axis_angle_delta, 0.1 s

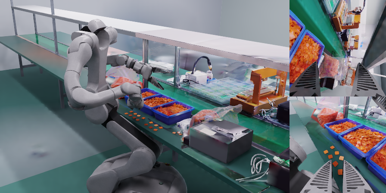R 211 94 96, -28 73 -62, 94 35 -1, 33. L 371 246 257, 94 -3 -34, 34 1 94, 119. Camera 908 -1672 869, -32 88 -34, 94 34 0

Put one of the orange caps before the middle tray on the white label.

right position: 0.4 1.1 -4.7; rotation: 0.00 -0.14 0.99 2.1; gripper: 3.3
